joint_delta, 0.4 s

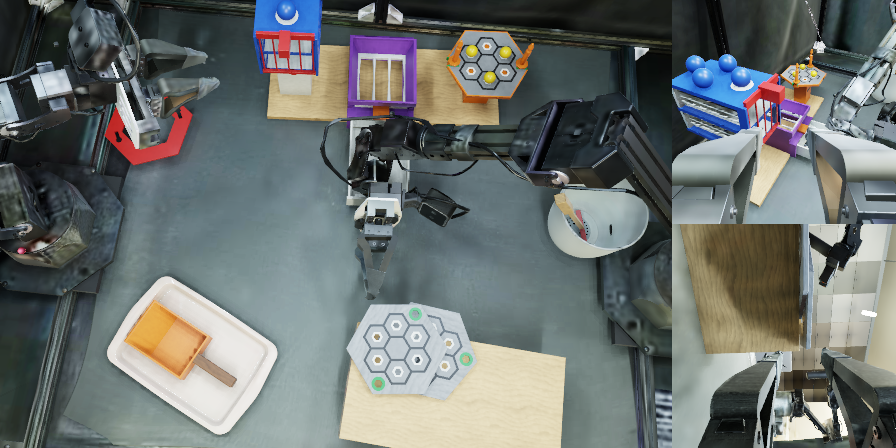R joints -19 49 -7 73 107 135, -61 -20 100, -100 -10 0, 0 0 100, 27. L joints 30 -55 61 9 8 -9, 151 214 270, 49 -83 -27, -86 -51 0, 29. Camera -225 24 916, 29 2 -96, 10 -99 1

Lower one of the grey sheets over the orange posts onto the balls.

R500495503501500499499 L500500500500500500501
